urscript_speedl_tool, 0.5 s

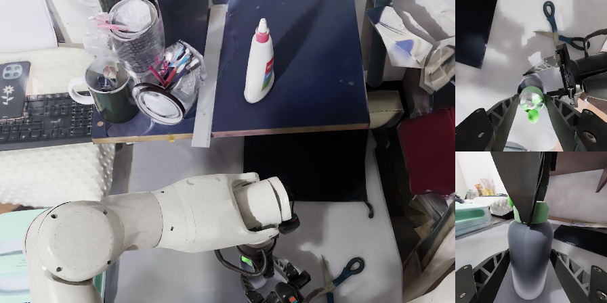R 8 1209 383, -57 20 80, 81 0 58, 61. L 7 1132 384, 1 100 0, 31 -1 -95, 40. Camera 1276, -4 88 48, 100 4 0

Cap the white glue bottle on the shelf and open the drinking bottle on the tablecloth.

speedl(in_tool([0.000, 0.000, 0.000, 0.00, 0.00, 0.00]), a=5) # right
rq_move(194) # right
speedl(in_tool([0.002, 0.000, -0.046, 0.00, 0.00, -0.97]), a=5) # left
rq_move(255) # left
